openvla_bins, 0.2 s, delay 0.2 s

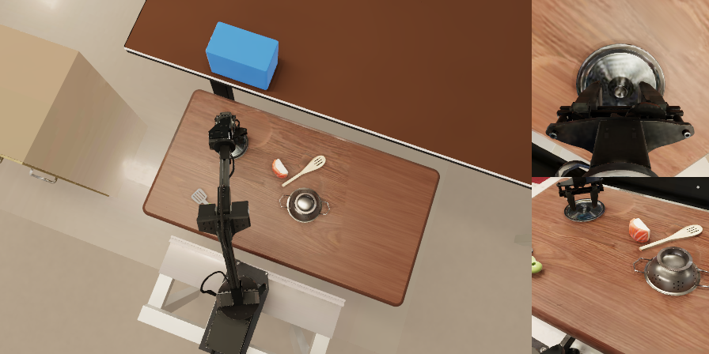R -99 -101 1098, 1 20 98, -94 33 -6, 38. Camera 1076, 0 -20 -98

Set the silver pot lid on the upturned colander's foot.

128 129 128 129 128 129 115
